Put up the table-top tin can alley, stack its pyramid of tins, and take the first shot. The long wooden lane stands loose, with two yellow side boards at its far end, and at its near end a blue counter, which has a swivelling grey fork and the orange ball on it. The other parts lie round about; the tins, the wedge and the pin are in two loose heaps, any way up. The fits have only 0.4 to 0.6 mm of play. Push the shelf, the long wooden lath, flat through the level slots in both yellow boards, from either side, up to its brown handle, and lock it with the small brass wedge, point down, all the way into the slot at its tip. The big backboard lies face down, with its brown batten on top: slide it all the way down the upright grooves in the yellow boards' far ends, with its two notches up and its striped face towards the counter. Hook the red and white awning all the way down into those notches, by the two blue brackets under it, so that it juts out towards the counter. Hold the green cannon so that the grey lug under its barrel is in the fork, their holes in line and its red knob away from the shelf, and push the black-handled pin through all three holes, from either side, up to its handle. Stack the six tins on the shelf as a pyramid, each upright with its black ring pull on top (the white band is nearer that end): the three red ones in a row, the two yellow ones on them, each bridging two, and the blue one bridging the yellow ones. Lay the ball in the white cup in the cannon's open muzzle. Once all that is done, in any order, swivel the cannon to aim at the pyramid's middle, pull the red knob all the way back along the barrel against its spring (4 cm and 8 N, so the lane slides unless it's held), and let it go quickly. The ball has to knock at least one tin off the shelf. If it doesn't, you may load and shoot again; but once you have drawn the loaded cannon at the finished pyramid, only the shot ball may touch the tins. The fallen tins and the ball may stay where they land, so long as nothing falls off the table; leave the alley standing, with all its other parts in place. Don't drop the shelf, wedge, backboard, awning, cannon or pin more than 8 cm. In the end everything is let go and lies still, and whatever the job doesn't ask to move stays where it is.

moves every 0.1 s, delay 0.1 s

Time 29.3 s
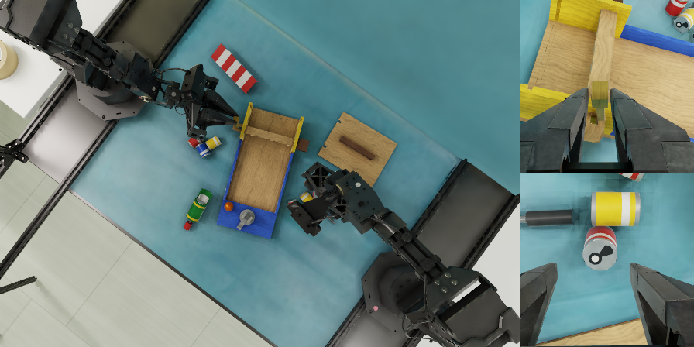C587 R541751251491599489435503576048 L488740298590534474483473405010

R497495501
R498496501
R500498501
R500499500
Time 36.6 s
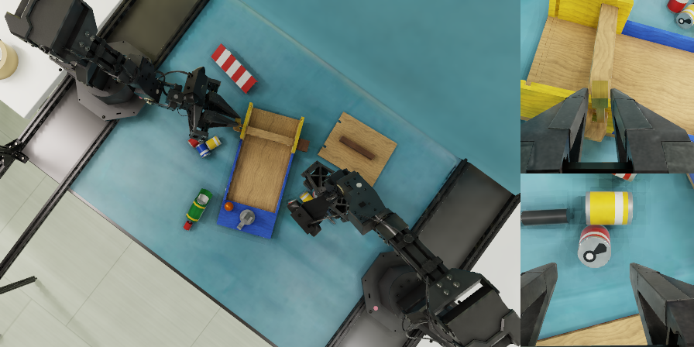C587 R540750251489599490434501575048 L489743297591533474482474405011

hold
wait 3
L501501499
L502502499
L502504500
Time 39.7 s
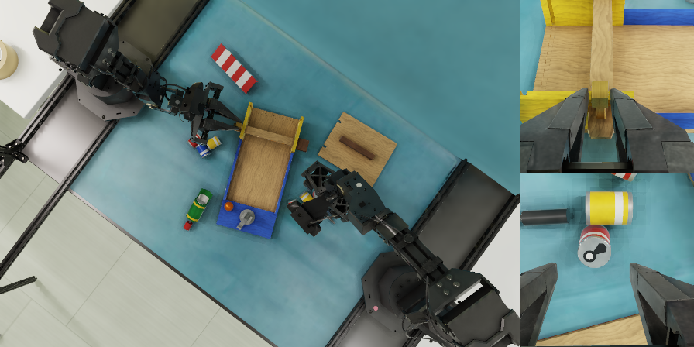C587 R540750251489599490434501575048 L490748295591531473472498404010

L501512498
L501508499
L500506499
L500506499
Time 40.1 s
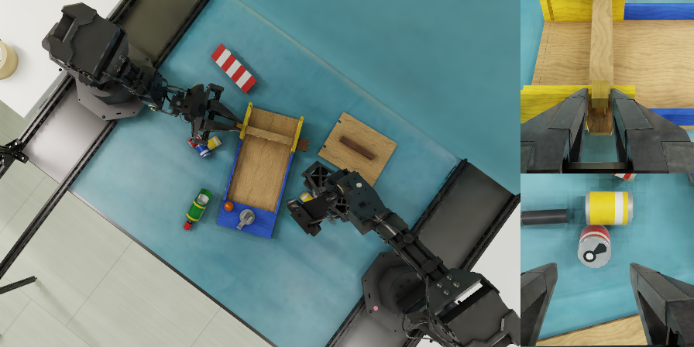C587 R540750251489599490434501575048 L490750295591530473472499404010

L500505499
L500505499
L500505498
L500505499
L500505499
L500505499
R501504499 L500505499500501502515
R501508499 L500504499500501502515
R502517498 L499499500500500501512
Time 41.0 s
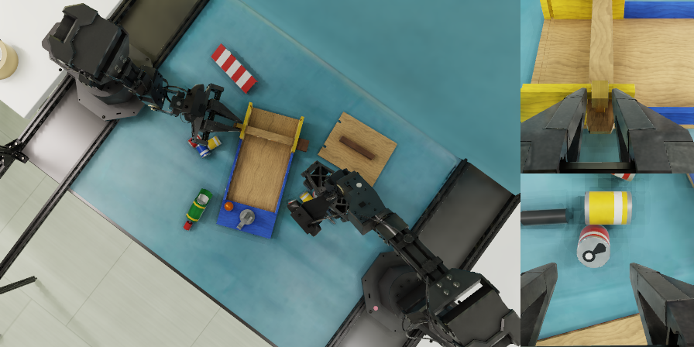C587 R540750252489599490434500576048 L490751295591532473472499404018

R503526496498500498500 L499492501
R503530496 L495477502
R502530497 L489467503500500497500
R501524497 L487464503499501502500
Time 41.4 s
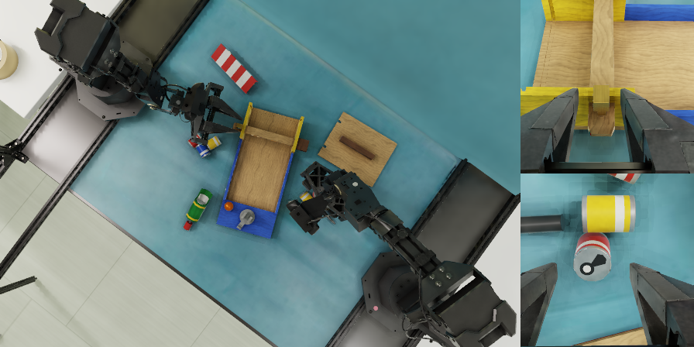C587 R540757252490599490435501576048 L489747296591532474473498404024

R502518496 L486467502497502508500
R502511495 L486475503499503514500
R502507496 L485483507502503517500
R502504496 L485487506504503520500
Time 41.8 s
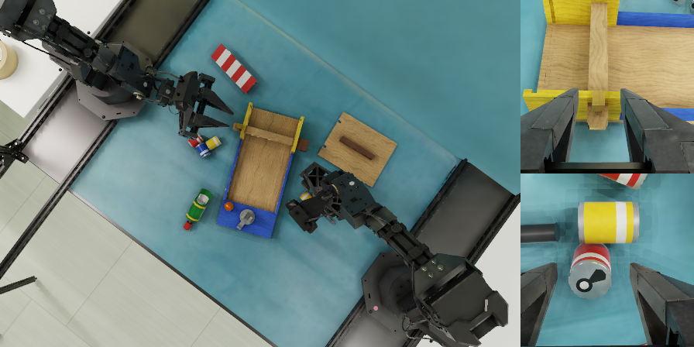C587 R540762252490599490435501576048 L484737297586542471472493404024

R502504496 L486488506506503521500
R502504495 L484490506508504524500
R502504496 L483490507511505526500
R501503496 L481490509513504529500
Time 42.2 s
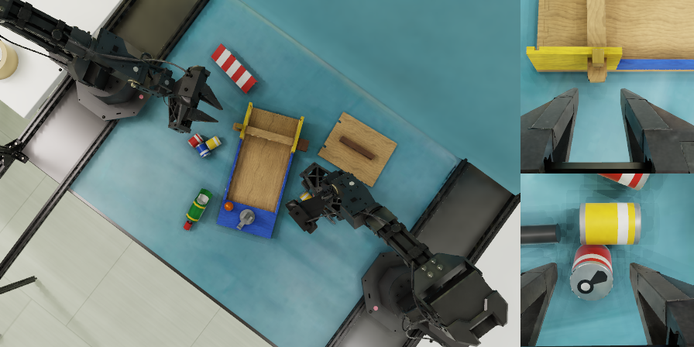C587 R540762252490599490435501576048 L477735299569567472470491405024

R501502498 L479491510515505532500
R500501498500500500460 L476491512517505535500
R500500499500500500460 L474492513519504538500
R500500500500500500466 L469489515514503526500
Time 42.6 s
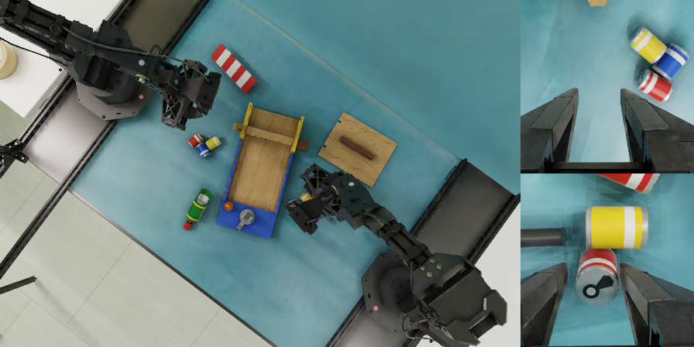C587 R541763251491599489435502576030 L467733303533593484467496406024

R500500500500500500476 L464487516509503514500
R500500500500500500476 L471486512503502502500
R500500500500500500476 L479489508500501497500
L489495504499501497500
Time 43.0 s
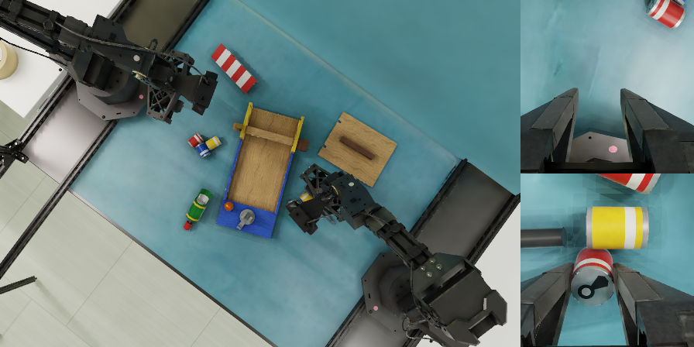C587 R541763251491599489435502576025 L456729308517598492466499406024

L495499502
hold
hold
hold
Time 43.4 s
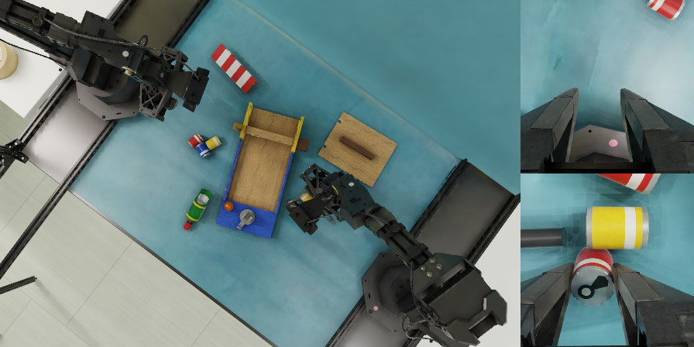C587 R541763251491599489435502576025 L454728309519598491465499406024

hold
L501502493501499502531
L502504487501498504531
R500496500 L503508467502495508518
R500493500 L506509451502492509500
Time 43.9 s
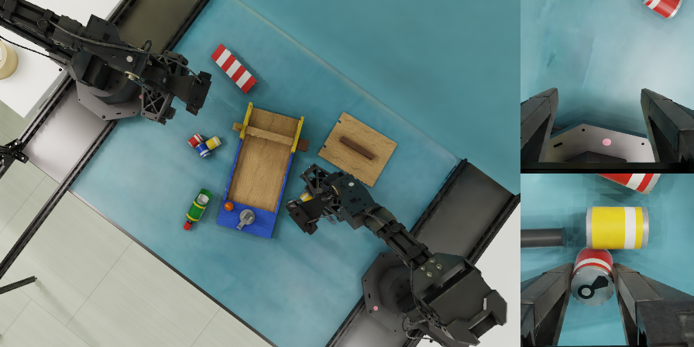C587 R541763251491599489435502576025 L454730306515599493469498405054

R498479502501503501490 L508510439503486509500
R496465504503506502490 L509510435504481507500
R485452520506518504490 L510509436504476503500
R475446530508528505490 L509508437503473501500
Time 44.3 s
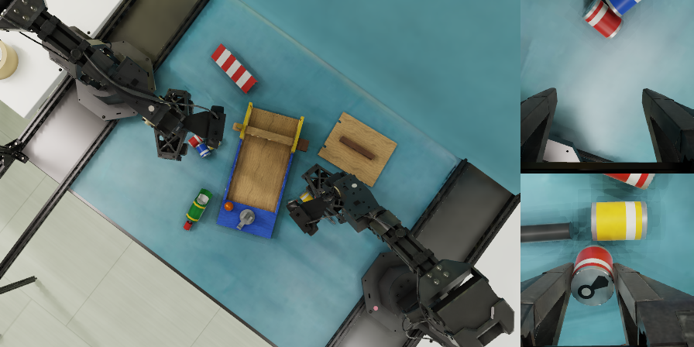C587 R540757251490599490439502579025 L456735286504600499491499400055

R465451542507533504490 L509508439502470498500
R459458549505534504490 L508508441502469497500
R455470554502535504490 L508508444501467495500
R455477555501536504490 L508509446500465494500
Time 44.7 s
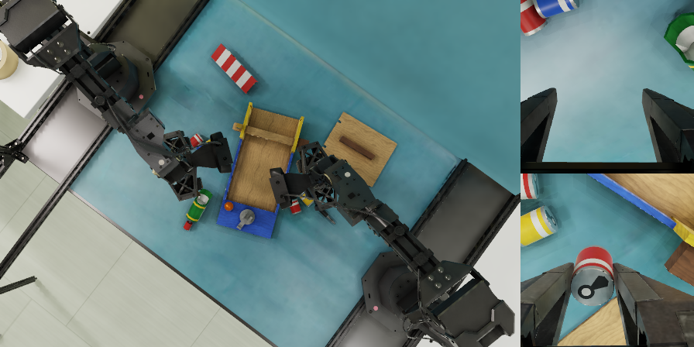C587 R528742264484599500477496597025 L458740266503600504532503405055

R455487555500537503490 L507510451500464494500
R454493555499537503490 L506512454500464494500
R463505545498533501490 L505512465500468495500
R471513535497529500490 L504513474501473495500
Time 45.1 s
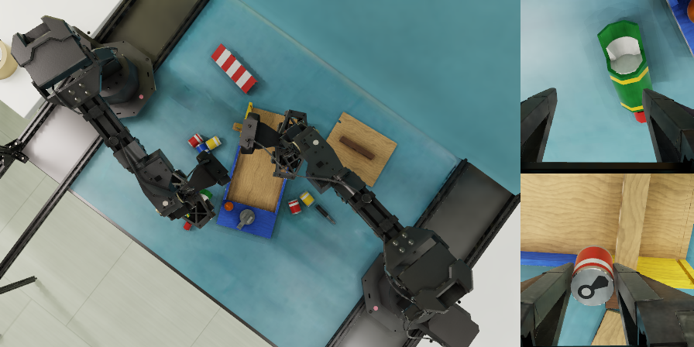C587 R513741282484599505524499597025 L460746250505600508572502430055

R482513523498520499490 L503508484501481496500
R489508515499513500490 L502504490501488497500
R493499508501506501490 L501499495500494498500
R496493507502503501490 L501495496
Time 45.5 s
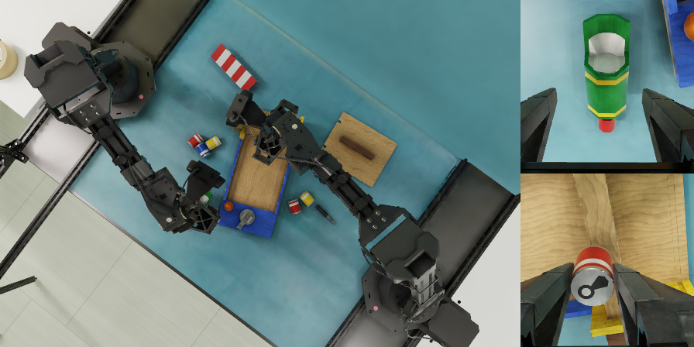C587 R508749288488599503546503589025 L461751245506599512586501449055

R496490506503502501490 L501493496
R496489506503501502490 L501493496
R496489505503501502490 L501493495
R496489505503501502490 L502493496
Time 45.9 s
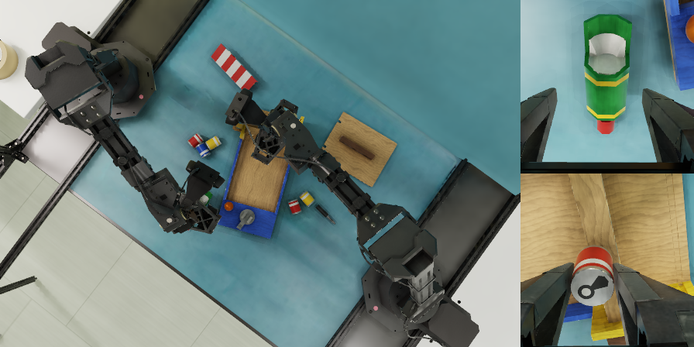C587 R508749289489599503547503588025 L461751245506599512587501450055

R497490505 L500494497
R498492503 L499495498
R499494502 L500495499
R499495501 L501495498
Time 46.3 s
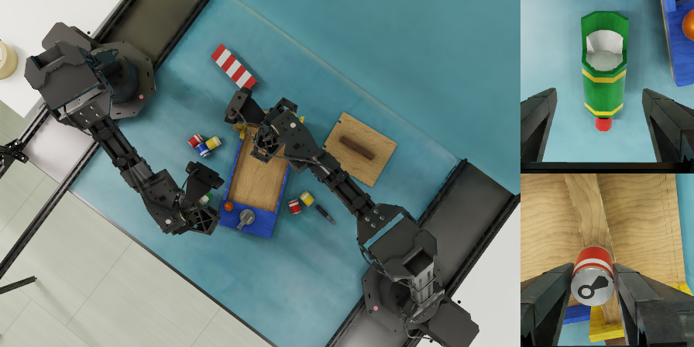C587 R507748290488599504548502588025 L461751244507599512587500450055

R500495500 L501496499
R499495500 L500498500
R500497500
R499498500
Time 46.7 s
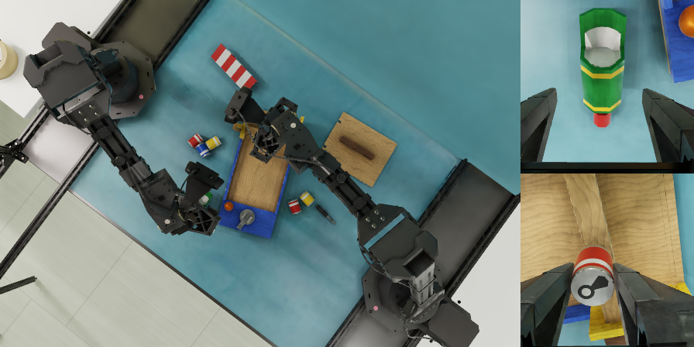C587 R507747290487599505548502588025 L461750244507599511587499450055

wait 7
R501504502
R502508503499500501490
R502511502
R502513502
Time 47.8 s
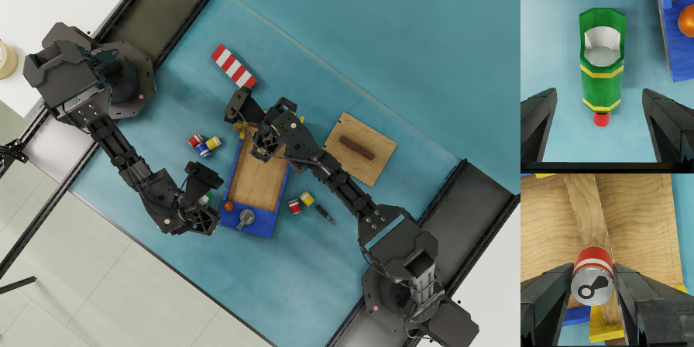C587 R506747290486599506548502588025 L461749244507599511587499450055

R504513501
R505514500497500499490
R506513500497500498490
R506514500497500498490
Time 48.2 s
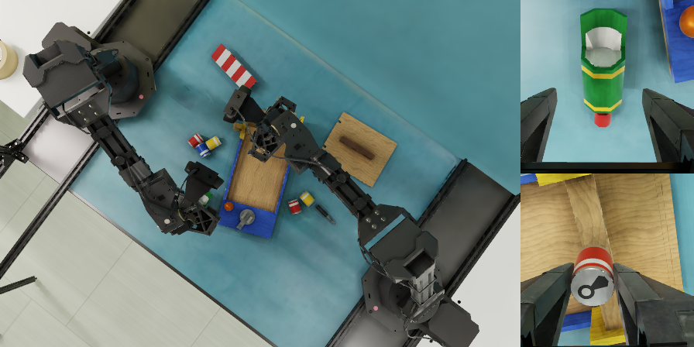C587 R505747290484599506548502588025 L461750244507599511587499450055

R506513500498500498490
R506514500497500498490
R506511500
R504508499
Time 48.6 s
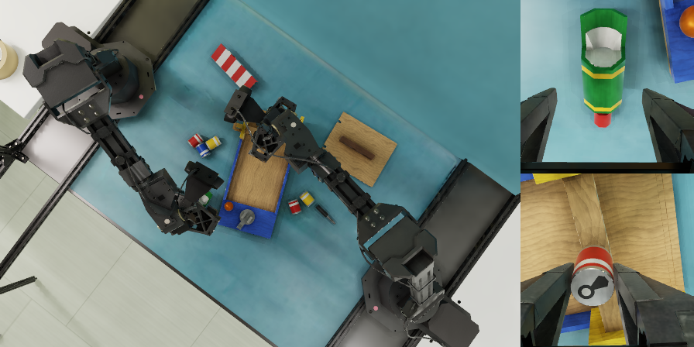C587 R506748290485599505548503588025 L461750244507599511587499450055

R502504500500500499516
R501503499500500499516
R500502500500500500513
hold
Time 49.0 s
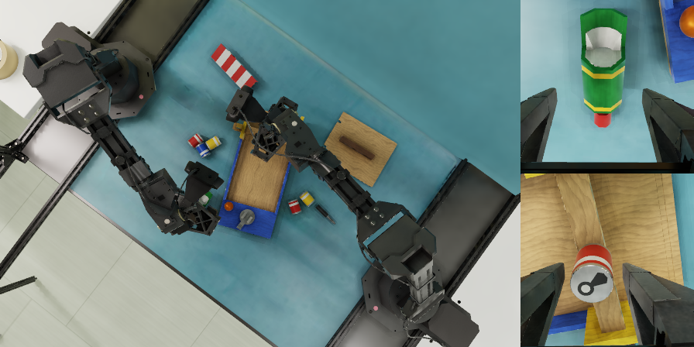C587 R507750291486599504548503588039 L461750244507599511587499450055

hold
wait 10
R501489499 L500500500
R502479499
R505460494501502500500
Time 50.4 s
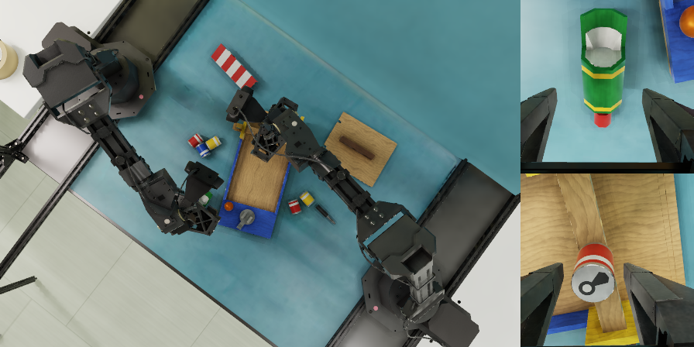C587 R508750290487599503548504588040 L461750244507599511587499450055

R507442491502504501500
R518447475499506498494
R529463458495508494494
R536485446491508490500
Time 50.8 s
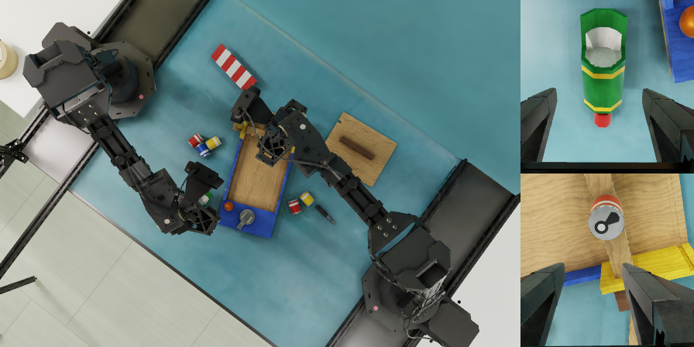C587 R513738284490600500553505585036 L461750244507599511587499450055

R537499441488507488500
R537509440487506485500
R538513441487505484500
R537518443486504482500
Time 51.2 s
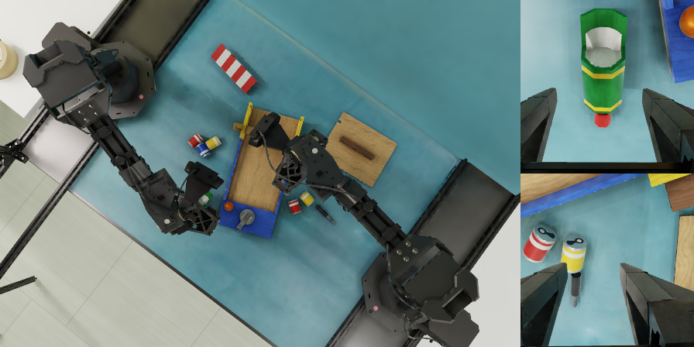C587 R527739264505599486562508578034 L461750244507599511587499450055

R537523444485504480500
R532525453486504479500
R526527461487503480500
R518525475490502484500
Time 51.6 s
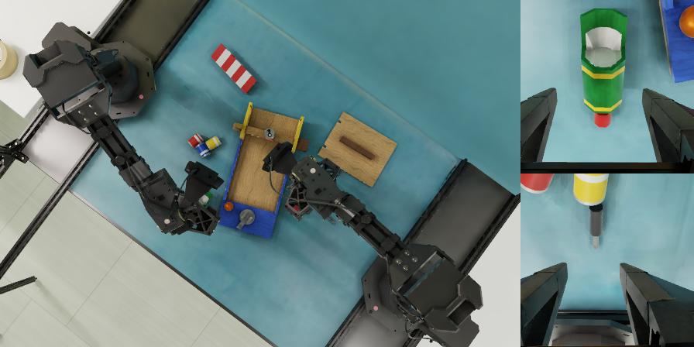C587 R538746246526591469568506573034 L461750244507599511587499450055

R511520485492501487500
R506512492495500492500
R503506496498500496500
R502502498
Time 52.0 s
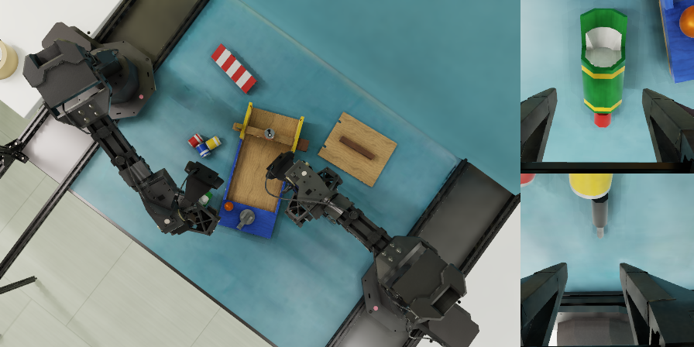C587 R542752241536585461570503572034 L461750244507599511587499450055

R502502498
R502501498
R502501498
R501501498
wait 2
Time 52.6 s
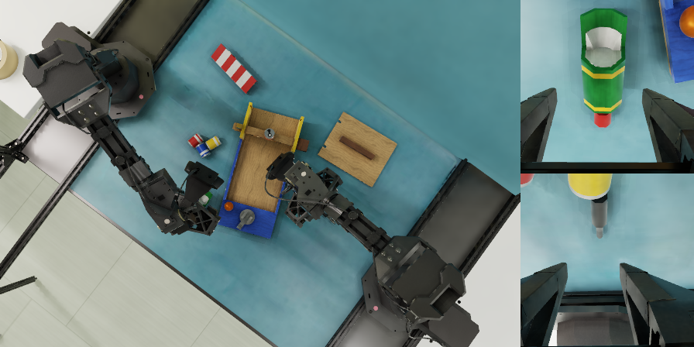C587 R542752241537585461570503572034 L461750244507599511587499450055

hold
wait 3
R501504500 L500503500
R501507500 L501507499
R500516500 L500517500500501500500
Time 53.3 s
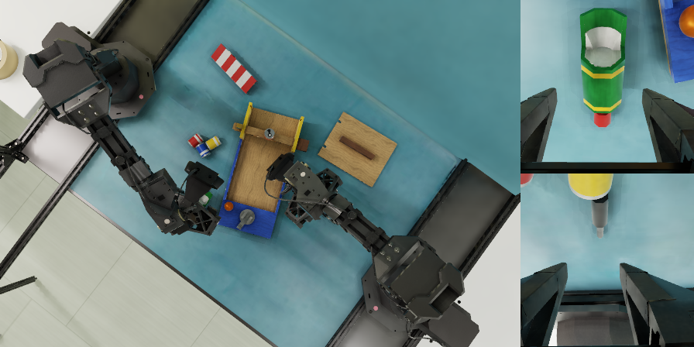C587 R543753241537584461570502572034 L461750244507599511587499450055

R499523501 L499527501
R499527501 L498533503
R499527501 L497534504
R499521500 L497528505
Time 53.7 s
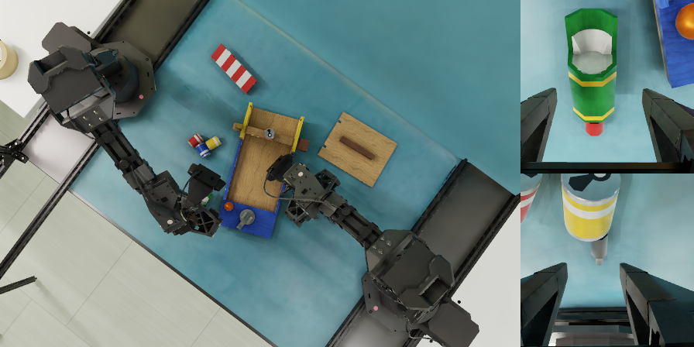C587 R543761241538584461570502572034 L462756242509599509586497449055

R499514500 L496521506
R500507500 L497514505
R499503500 L497511506
L496509506502500502500
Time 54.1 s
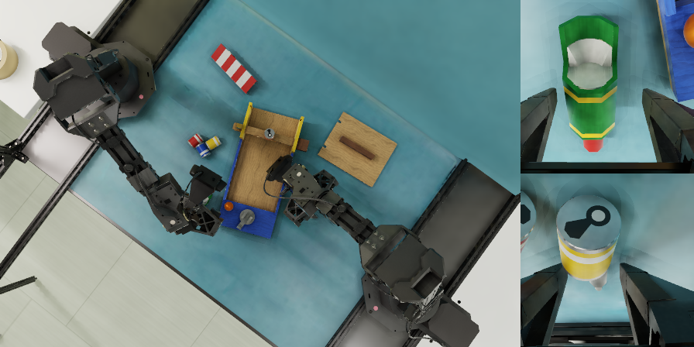C587 R543765241538584461570502572034 L462760242509599509586497449055

L497509506
L496508506
L497506505
L499504503
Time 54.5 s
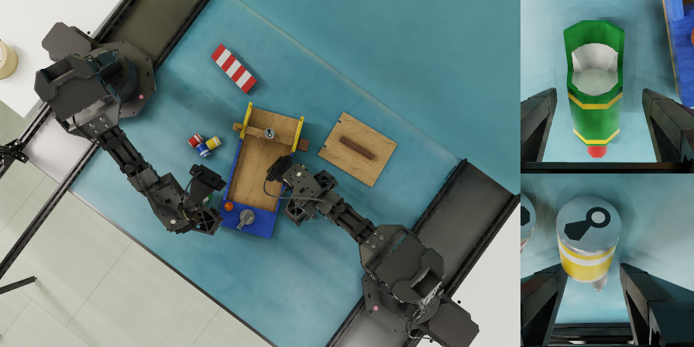C587 R543766241538584461570502572034 L462761243508599510586498449055

L499503502
R499500500500499500466 L499501500500500500460
R499500500500499500466 L500500500500500500460
R500500500500500500480 L500500500500500500460
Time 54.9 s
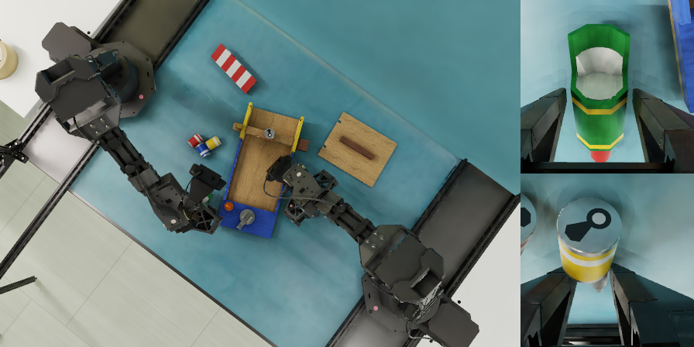C587 R543766241538584461570502572016 L461762244507599510586499449037

R500500500500500500489 L500500501500500500467
R500500500500500500489 L500500500500500500467
R501500500500500500489 L500500501500500500467
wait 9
R500496500
R500492500
R500481500
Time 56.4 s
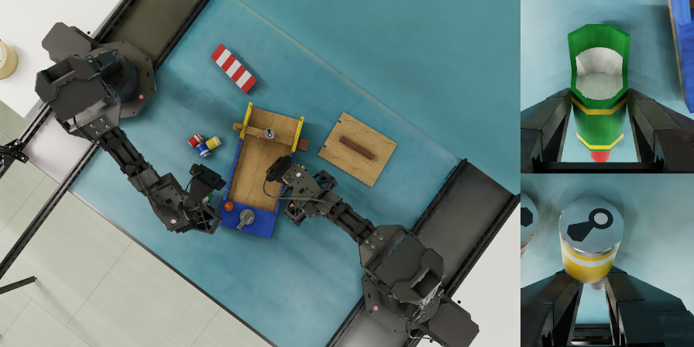C587 R543766240538584461569502572011 L461762244507599510586499449033

R500471501501499501490
R497470501508487508490 L500495500
R495474502515476514490 L500492500
R492480498517467517490 L501480500
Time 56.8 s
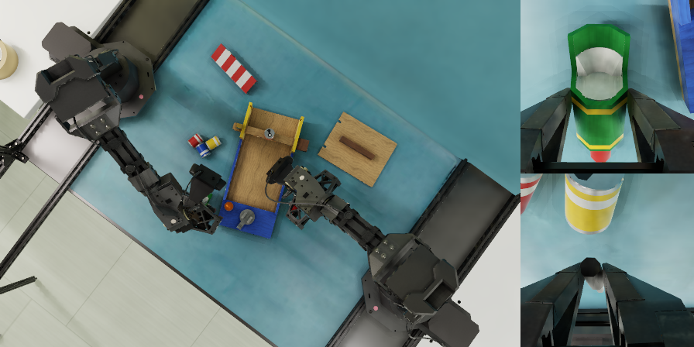C587 R543758240537587468563502577011 L461762244507599510586499449033

R491484496518463516490 L502469498
R491488496517462515490 L518452488495502493490
R490490495516461514490 L533442479492504488490
R489493495515461513490 L550446471492505485490
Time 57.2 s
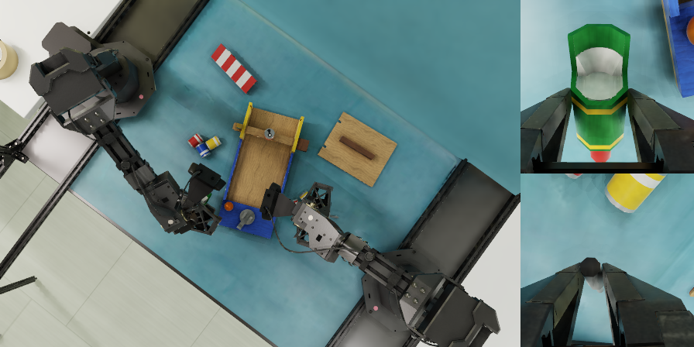C587 R540753239526597501524493597011 L463754243509599511585498447033

R487495494514460511490 L561453468494503484490
R487497493514460510490 L560473472498502486490
R486497493514460510490 L554491476502502489490
R484498492514460510490 L537502483503503493490
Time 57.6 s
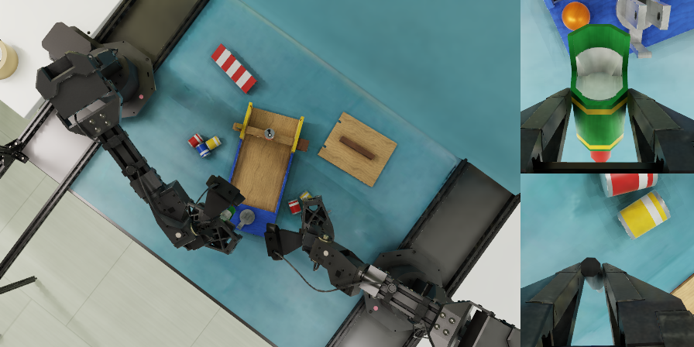C587 R536751237505597525477477595011 L480742233525597506581482443033

R484499492514460509490 L525505488503502496490
R483499491513460508490 L515501494502501498490
R483501490513460507490 L510496497
R481501490514460507490 L508494498
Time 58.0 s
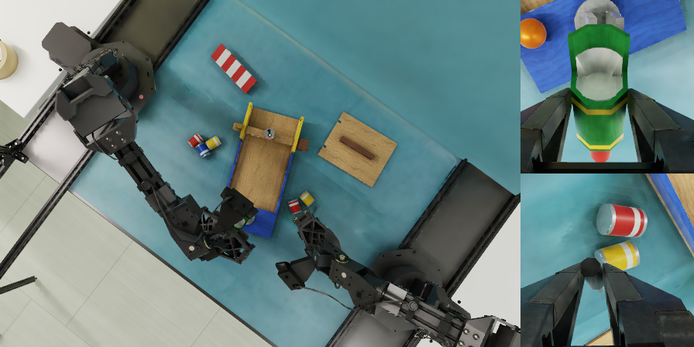C587 R531750234479591536439459568011 L486745230528596509578483440033

R480502488514459507490 L507493498
R479502487514458507490 L507494498
R479502488514459507490 L507493498
R479503490513461508490 L506495499
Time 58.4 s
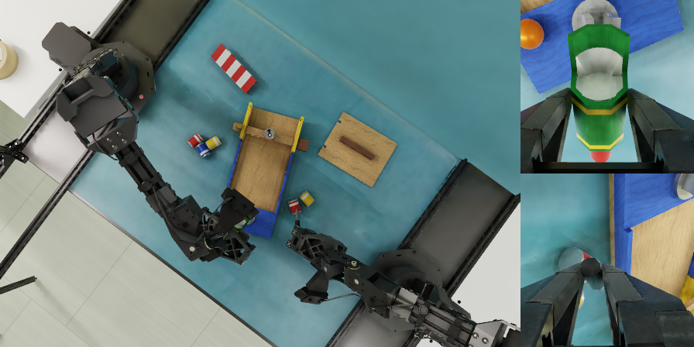C587 R524750229452581533420444520011 L487745230528595509578483440033

R479505490512462508490 L504496500
R478507490512461508490 L502498500
R478507490511462510490
R480507494509466511490
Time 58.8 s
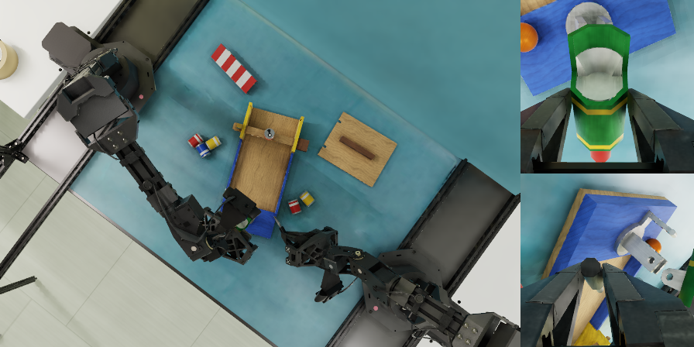C587 R516750225431570517428437471011 L488744230529595509578482441033

R480504498507470512490
R484502503505480510490
R489501504503487507490
R493501502501493504490
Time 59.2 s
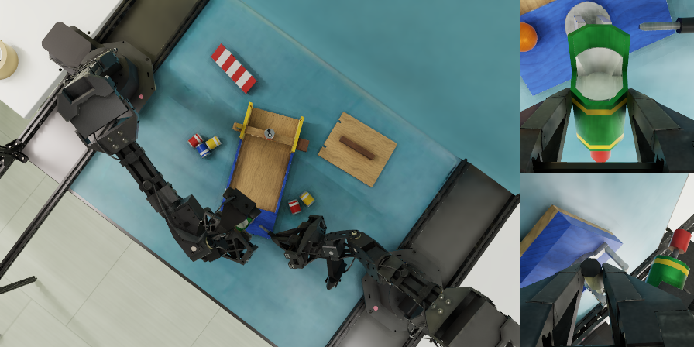C587 R511751224420560498451433444011 L488744230529595509578481441033

R496501502500497502490
R497501503
R498501503
R498501504
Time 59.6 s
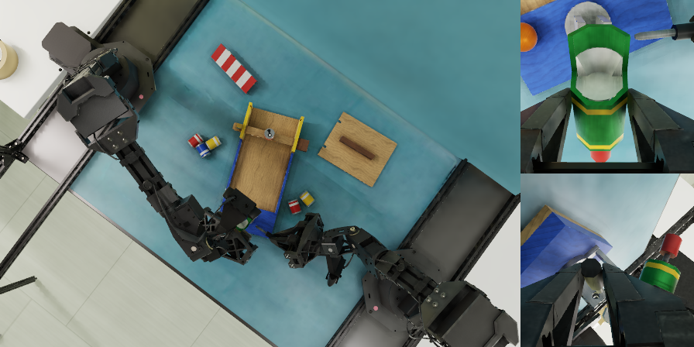C587 R510751223419558495455433441011 L488744230529595509578481441033

R499501503
R499501503
hold
hold
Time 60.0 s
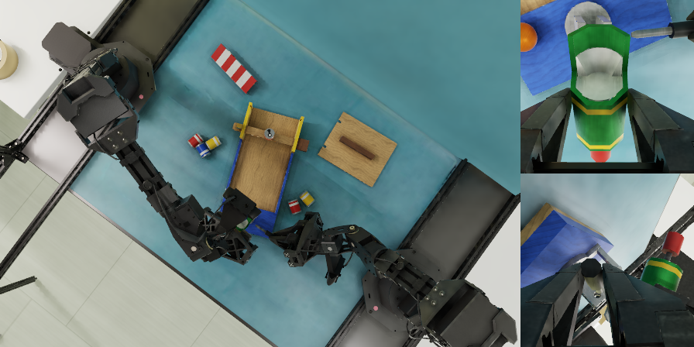C587 R509752224419558495455432441011 L488744230529595509578481441033

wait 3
L500502500
R499501501500502501490 L500506500499500499490
L500507500
R499501500 L498507502
